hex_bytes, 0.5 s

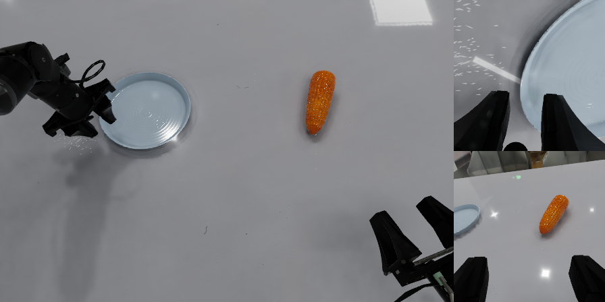R 250 507 155, -38 17 91, 90 28 33, 71. L -255 645 385, 21 97 11, 79 -23 57, 26. Camera 694, 0 89 45, 100 0 0

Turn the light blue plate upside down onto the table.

80080080080080080017C7FB7F589881A7EF7E4BF0
